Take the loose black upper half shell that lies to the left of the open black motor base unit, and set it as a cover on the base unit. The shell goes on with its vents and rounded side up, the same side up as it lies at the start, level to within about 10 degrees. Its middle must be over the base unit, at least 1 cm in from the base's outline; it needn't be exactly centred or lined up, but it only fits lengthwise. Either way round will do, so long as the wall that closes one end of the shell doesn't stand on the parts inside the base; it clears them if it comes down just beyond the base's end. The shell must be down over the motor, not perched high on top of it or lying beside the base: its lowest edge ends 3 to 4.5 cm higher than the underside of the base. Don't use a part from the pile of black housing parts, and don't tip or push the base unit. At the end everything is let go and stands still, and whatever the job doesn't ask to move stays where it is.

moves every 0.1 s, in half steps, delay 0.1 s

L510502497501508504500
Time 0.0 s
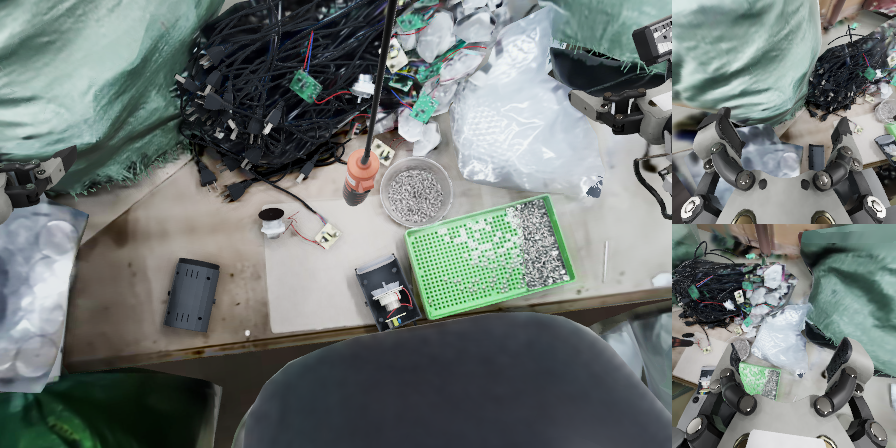C579 R582672329468558575591499540121e615686223 L410669309509558581599500489121e404679195

L521506495501518508500
L538512489502530516495e470470471
L548516487503540521495e464462467
L562530477502552529493
L568534474502560531500
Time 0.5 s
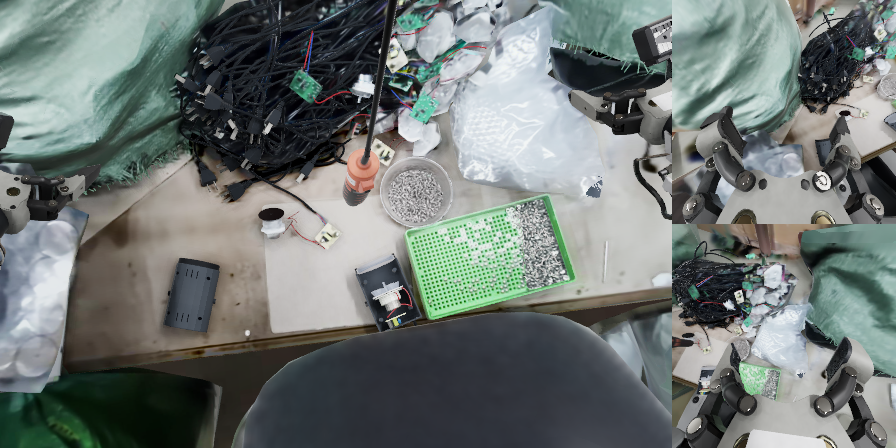C579 R582672329468558575591499540121e615686223 L419671307523557579592514463116e400675191

L569540470501562533495
L565542469503562533500
L564548465503562533500
L560548464503562533500e473464506
L554550463504564531494e441412506
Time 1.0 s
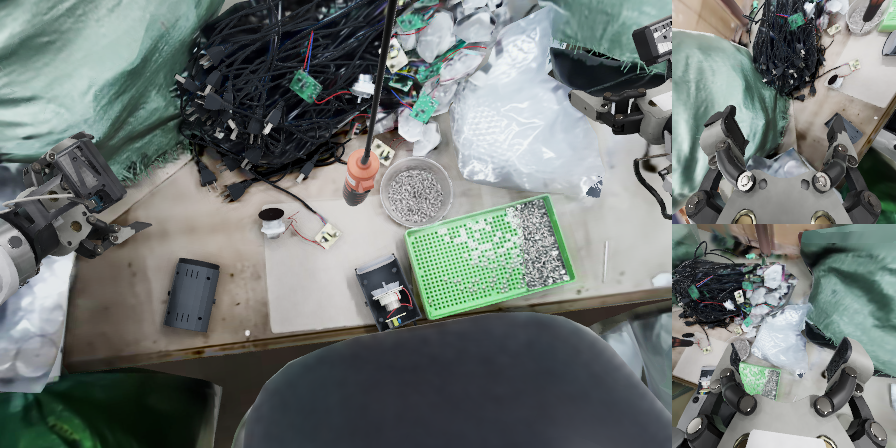C579 R582672329468558575591499540121e615686223 L437681298546565561548539422110e394668190

L548556459503564535494
L537568453503564537494
L535568451503566537500e459392543
L523572453503564537500e476418551
L518568456505564535500
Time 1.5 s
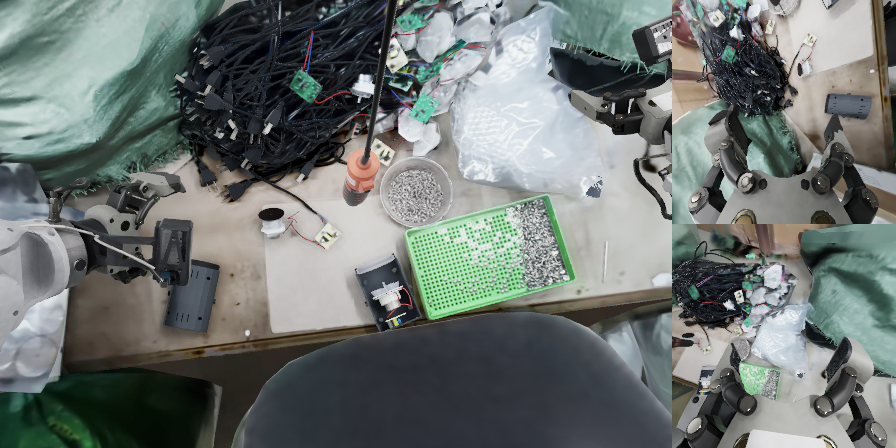C579 R582672329468558575591499540121e615686223 L449696287553578534483549414103e382645196

L512568459505564535500
L510568459505564533500
L501570464505564533500
L497574465503564533500
L488574468503564533500
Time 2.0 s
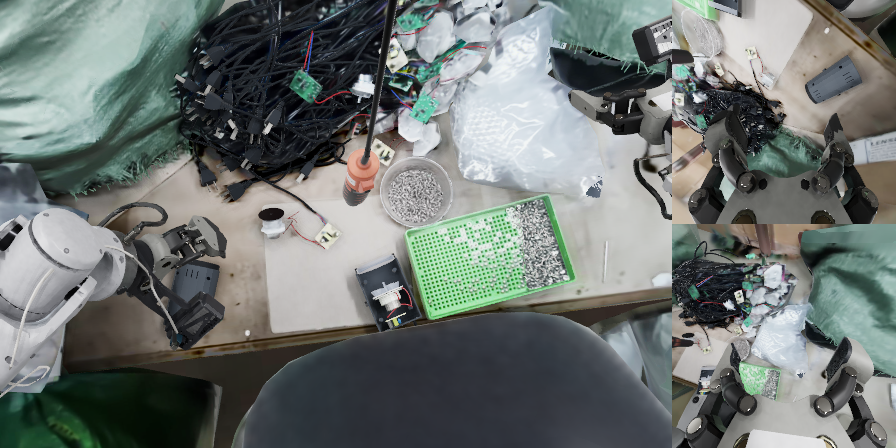C579 R582672329468558575591499540121e615686223 L450715277538592510424537446103e382641208

L480574469503564533500e509492548
L471570476503562533500e509486548
L464568481505562533500
L466556487504552527500
L469546487501542522500
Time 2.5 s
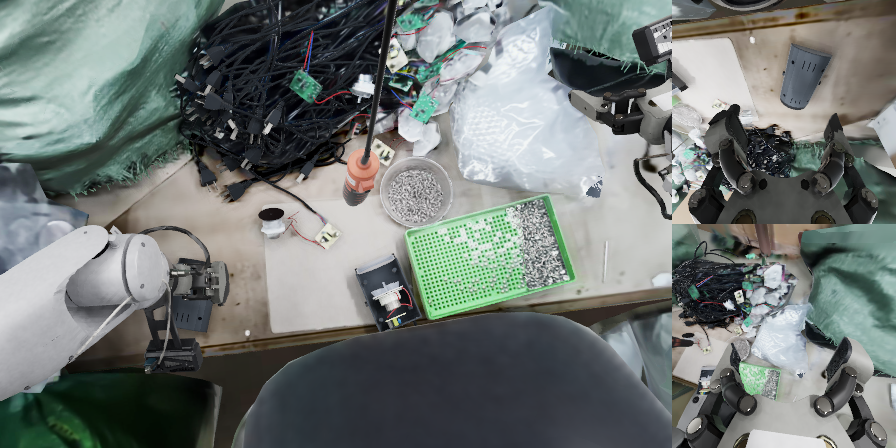C579 R582672329468558575591499540121e615686223 L444733270512599500401512499103e385640219

L472528498504530517500
L478518501502522512500
L488510502501510506500
L495502503
hold
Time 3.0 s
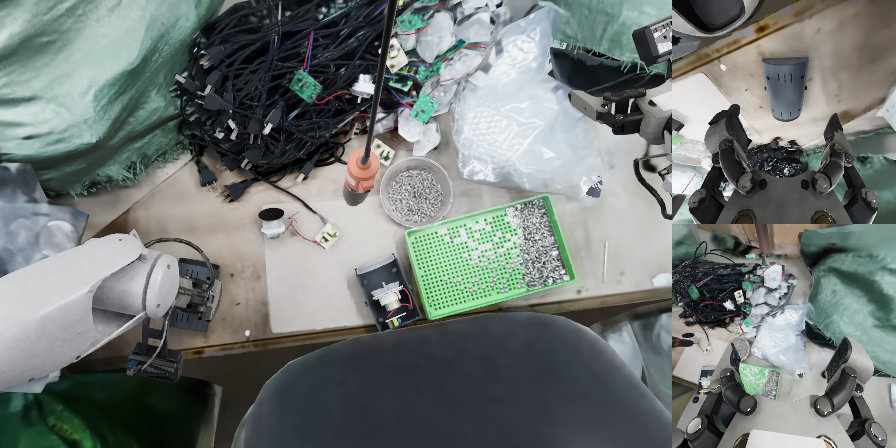C579 R582672329468558575591499540121e615686223 L439739269501600500402501519103e387633229

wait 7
L500516502
L499530506
L500548500498498502500
L501556496e521508535
L501554494e521502535
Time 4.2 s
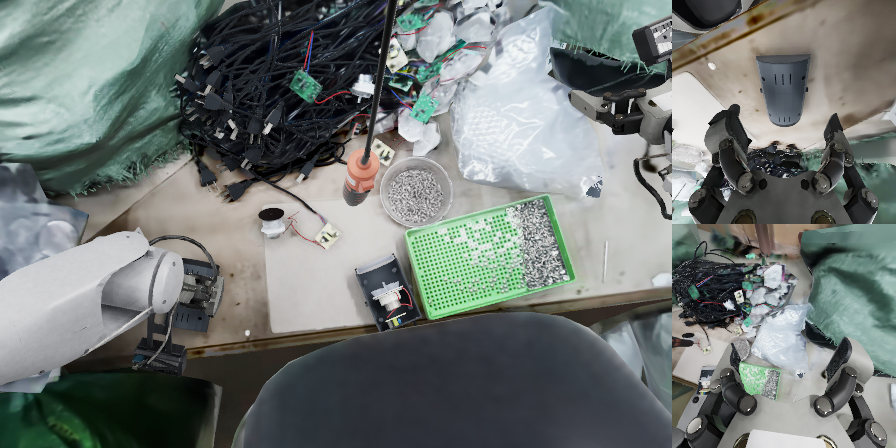C579 R582672329468558575591499540121e615686223 L439745271501600501402501518103e389635231

L494544497
L496530499
L499524494
L501514494498498500460e513484522
L501506494500498500460e514476526
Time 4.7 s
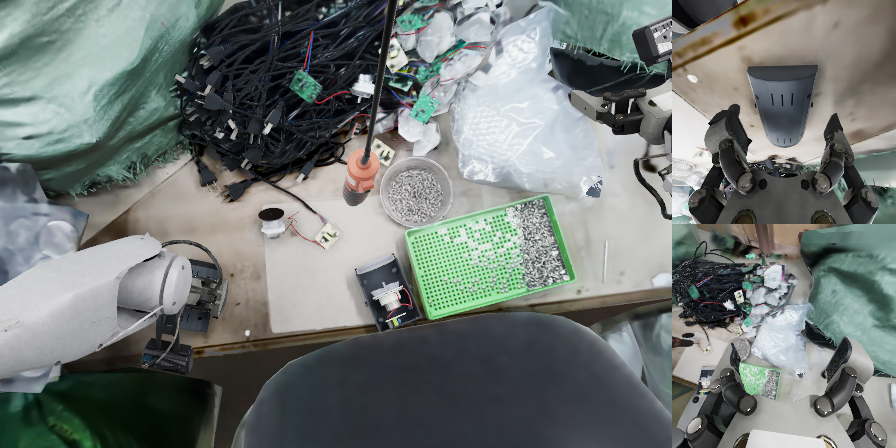C579 R582672329468558575591499540121e615686223 L439754270501600500402501517097e392637236

L494500501502502502460
L498500500500502500460
L502500498498500500460
L502500498498500500460e506490511
L502500498500500500460e507490509
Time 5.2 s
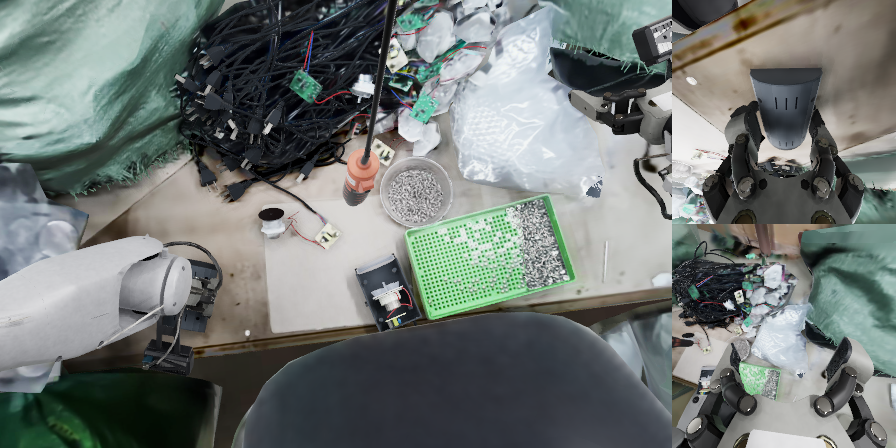C579 R582672329468558575591499540121e615686223 L439754270500600500401500517063e394634240

hold
hold
hold
L502488498
L506476499
L518452503
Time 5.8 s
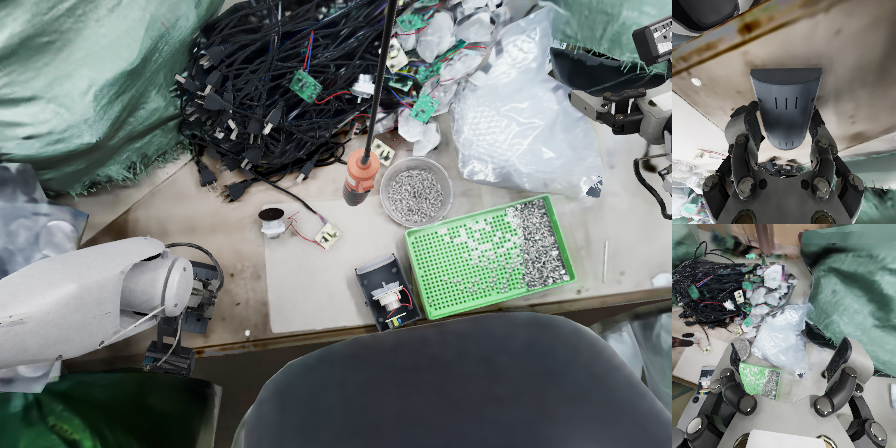C579 R582672329468558575591499540121e615686223 L439753270500600500402500518063e395632241

L526436504e503450507
L552422505502496498490e510450514
L568416504504492501490
L595426502504484499490
L607440499505478497490
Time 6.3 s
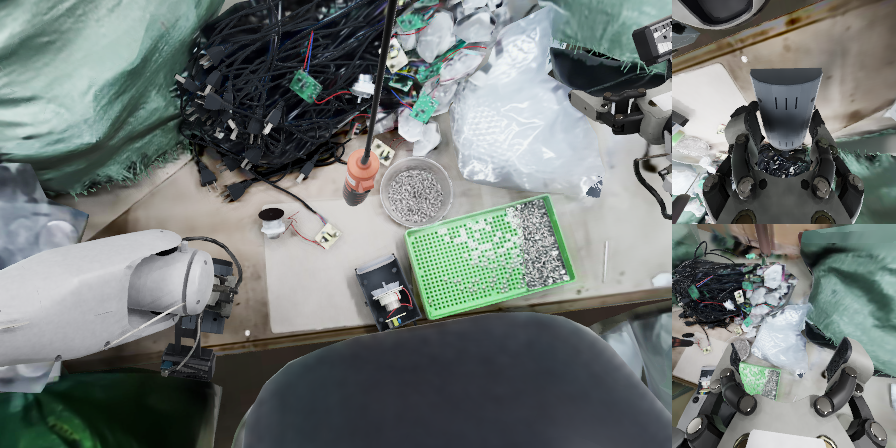C579 R582672329468558575591499540121e615686223 L450736269499600500401499510063e397624243

L618458495505474497490
L621470491505470497490e603452588
L620476497505464505490e626450591
L628478498507458507490e633478584
L638486498507458507490e645498576
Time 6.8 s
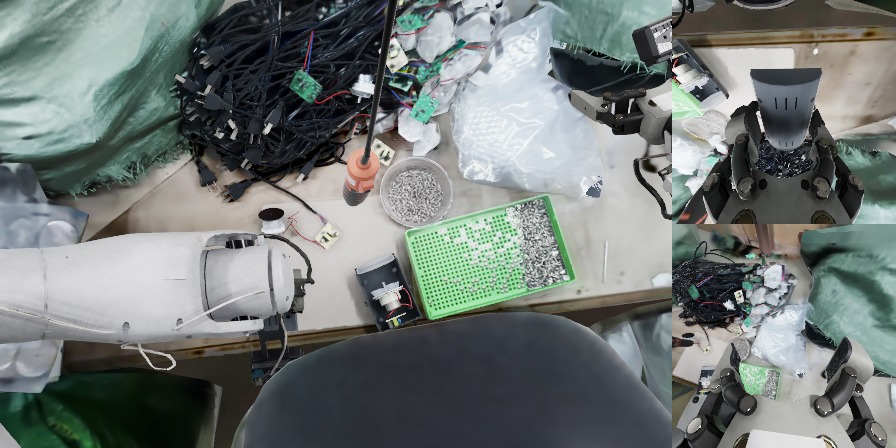C579 R582672329468558575591499540121e615686223 L476728268502600503401503487063e412621256

L650490495507458505490e658502567
L653498492505464505490e668500555
L645504489503472505490e664502538
L612506496504488503490
L583508502
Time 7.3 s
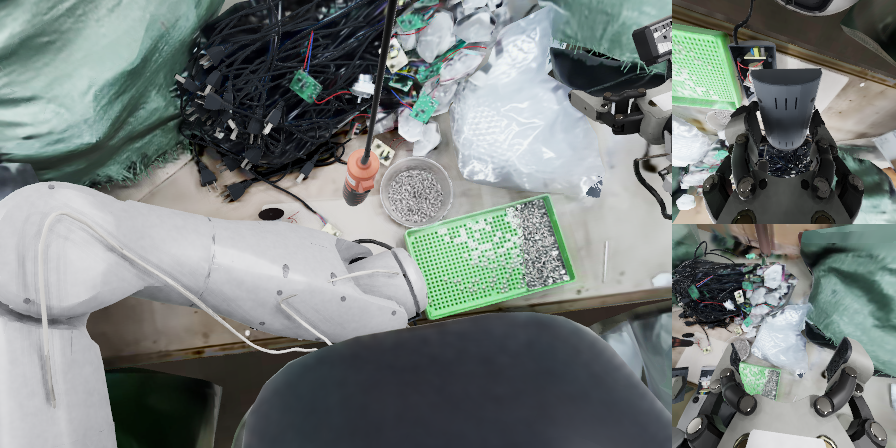C579 R582672329468558575591499540121e615686223 L509727266499600506408501460063e444621268

L554508502
L538506500e551488497
L516504502e533484497
L501500508
L495500507
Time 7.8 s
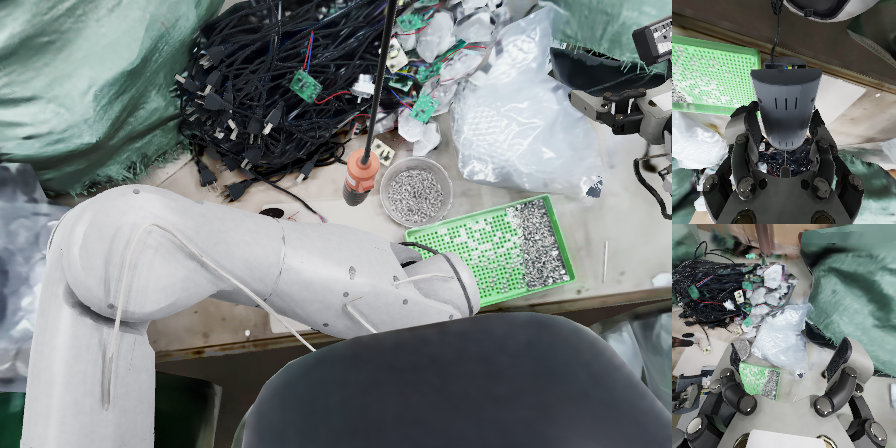C579 R582672329468558575591499540121e615686223 L520729265499600506409501459063e457621268

L495500505
L497500504
hold
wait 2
L501510504498500500490
L501522506494502499490
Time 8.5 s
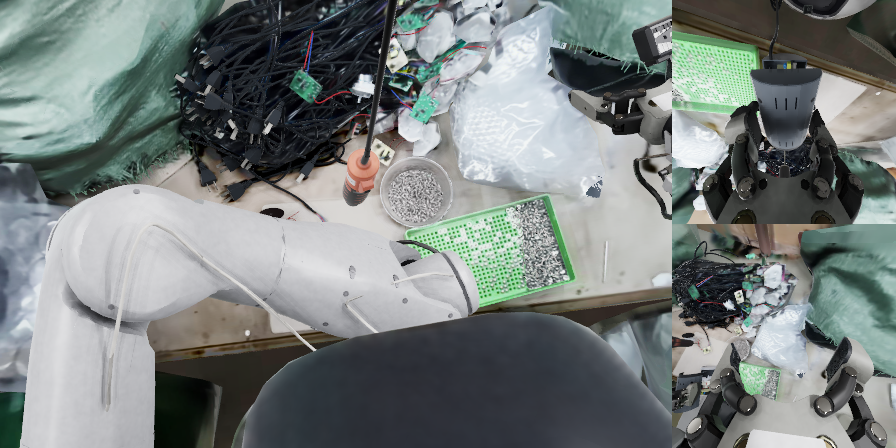C579 R582672329468558575591499540121e615686223 L519729266498600507409501459063e457621268

L499540504490504497490
L500548500490506497490e508522499
L496538497492502499490e514508498
L498528500
L500526502
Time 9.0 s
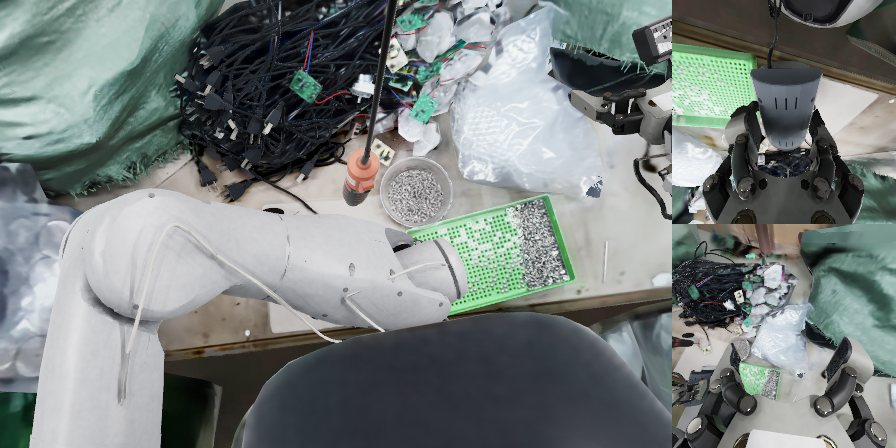C579 R582672329468558575591499540121e615686223 L520737267500600501408501462063e458626268

L499526496
L499522496
L501518496e514500498
L501512496e516494498
L498508500
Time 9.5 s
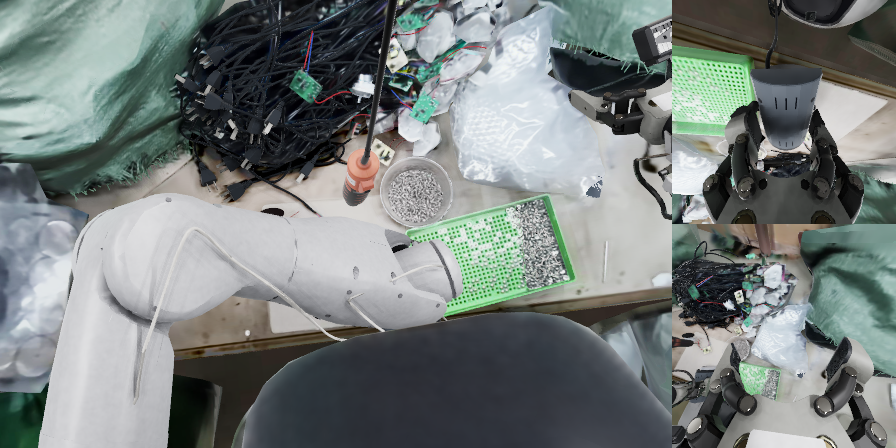C579 R582672329468558575591499540121e615686223 L520742267501600500408501462063e460628268

L498510502
L500514498
L501514496
L501508496
L501504496
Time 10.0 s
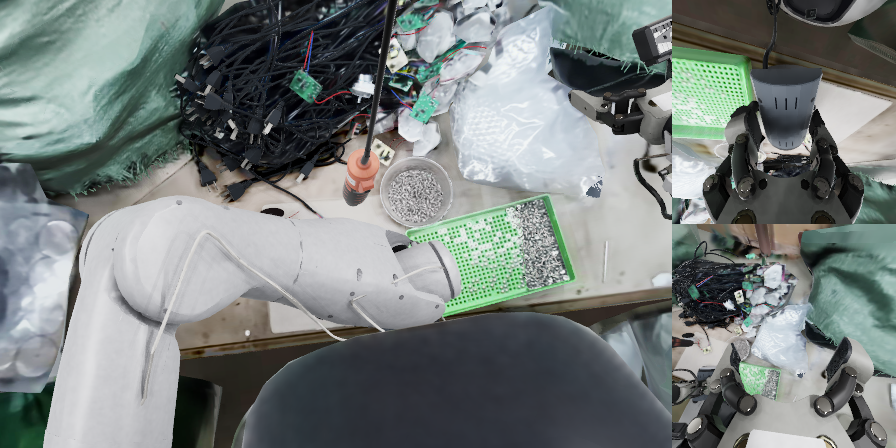C579 R582672329468558575591499540121e615686223 L519745268500600501408501462063e462629268

L501502496
L501502496
L501502496
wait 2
L500500498500502500531
L500500498500502500531
L500498498500500500526
L500494500500500500508
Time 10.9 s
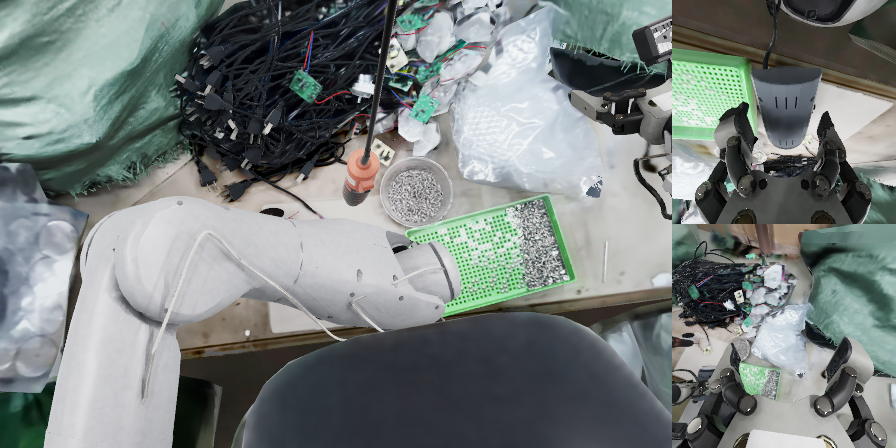C579 R582672329468558575591499540121e615686223 L520745267500600501407501462088e462629268

L500480500
L498466502
L492446501
L486432500
L474426496
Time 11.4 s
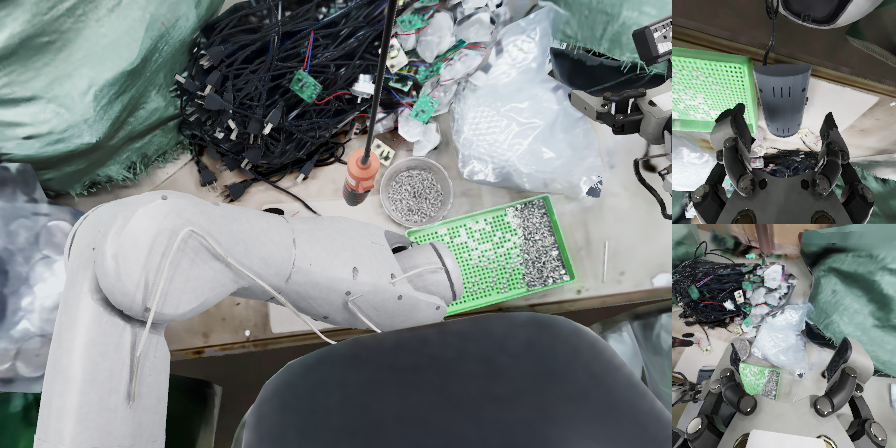C579 R582672329468558575591499540121e615686223 L519737266500600500407500462092e459623268

L463428493
L461446490e471432492
L465462491e481440489
L474480498
L490492503
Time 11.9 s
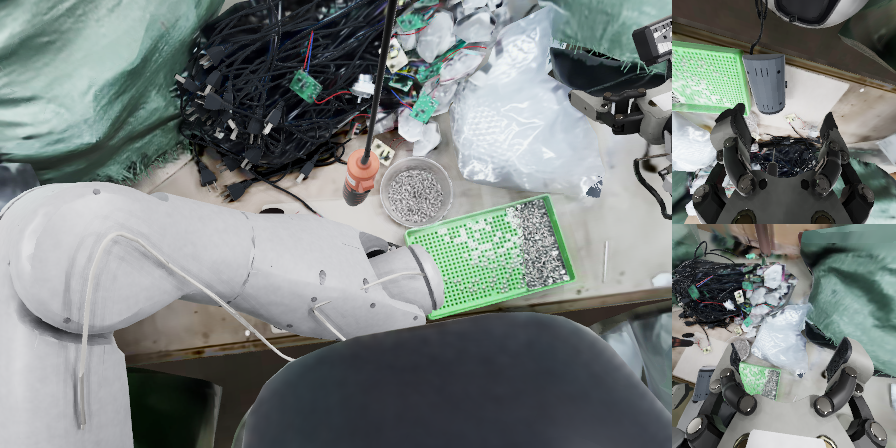C579 R582672329468558575591499540121e615686223 L511724263501600500407501462092e453609267

hold
hold
hold
hold
hold
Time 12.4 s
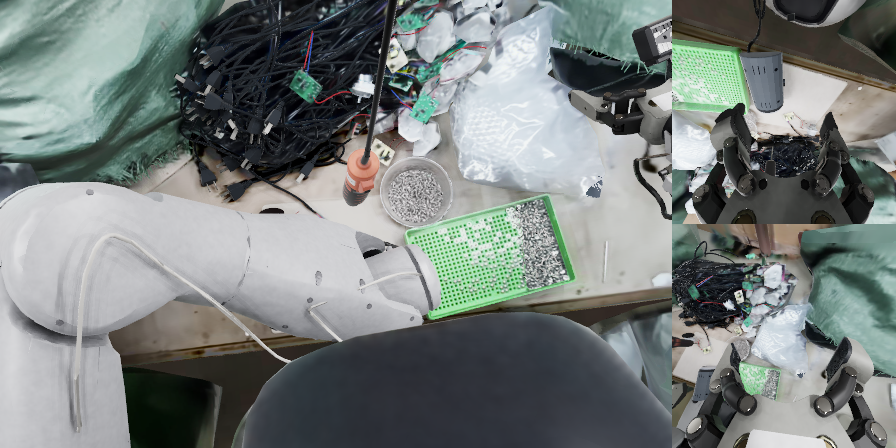C579 R582672329468558575591499540121e615686223 L510724263500600501407501462092e452608266

hold
hold
hold
hold
hold
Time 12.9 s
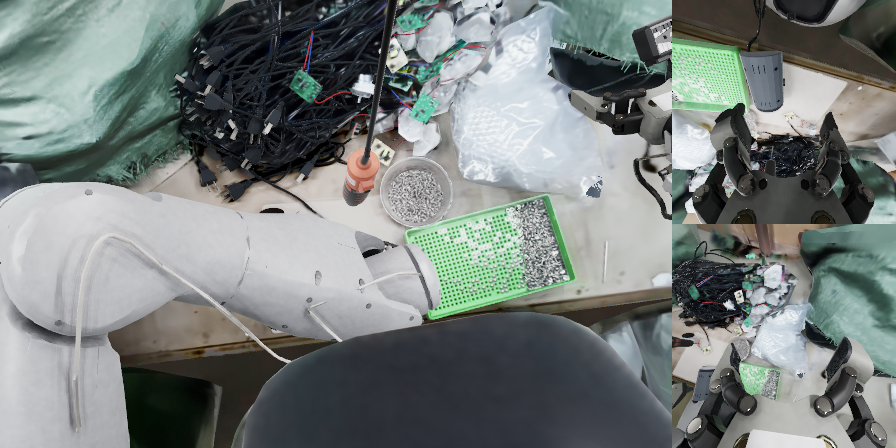C579 R582672329468558575591499540121e615686223 L510724264500600501407501462092e452608266

hold
hold
hold
hold
hold
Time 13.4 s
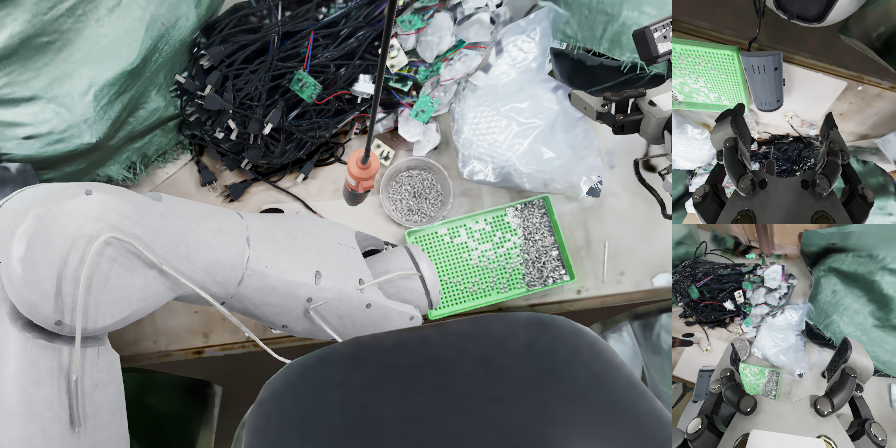C579 R582672329468558575591499540121e615686223 L510724264500600501407501462092e452608266

done
